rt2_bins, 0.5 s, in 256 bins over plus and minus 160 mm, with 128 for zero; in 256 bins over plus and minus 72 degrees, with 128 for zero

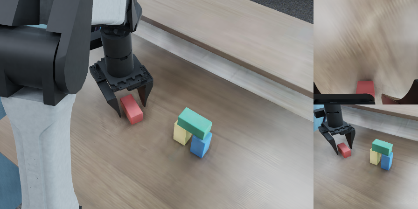R 319 110 20, -1 1 -100, 90 -44 -1, 59. Camera 8 -182 594, 49 35 -80, 58 -81 0

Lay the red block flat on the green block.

0 128 128 128 127 128 128 255
